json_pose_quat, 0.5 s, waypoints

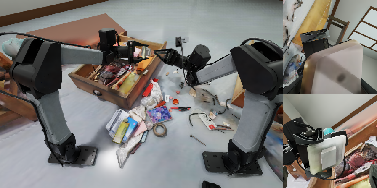R 428 -44 228, 37 91 17, 77 -20 -60, 98. L 432 18 231, 16 -98 -12, 41 -4 91, 57. Camera -82 -2 555, 61 7 -79, 5 -100 -5
{"right": {"position": [0.428, -0.044, 0.228], "rotation": [0.609, -0.622, -0.167, -0.462], "gripper": 0.098}, "left": {"position": [0.432, 0.018, 0.231], "rotation": [0.659, 0.717, 0.211, -0.084], "gripper": 0.057}}

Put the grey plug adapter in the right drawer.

{"right": {"position": [0.437, 0.003, 0.228], "rotation": [0.613, -0.628, -0.154, -0.455]}, "left": {"position": [0.432, 0.019, 0.231], "rotation": [0.658, 0.717, 0.214, -0.085], "gripper": 0.016}}
